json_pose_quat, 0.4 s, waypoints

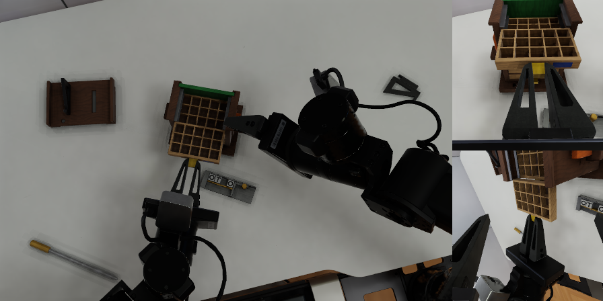R 302 -55 173, 48 57 -67, -37 -56 -74, 96. L 289 42 113, 89 -40 -20, -41 -91 -1, 14. Camera 160 20 839, 19 -5 -98, -24 -97 0
{"right": {"position": [0.302, -0.055, 0.173], "rotation": [0.378, -0.868, 0.282, -0.154], "gripper": 0.096}, "left": {"position": [0.289, 0.042, 0.113], "rotation": [0.130, 0.758, -0.166, 0.618], "gripper": 0.014}}

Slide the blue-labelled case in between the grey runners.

{"right": {"position": [0.302, -0.054, 0.172]}, "left": {"position": [0.294, 0.039, 0.114], "rotation": [0.131, 0.757, -0.167, 0.618], "gripper": 0.011}}
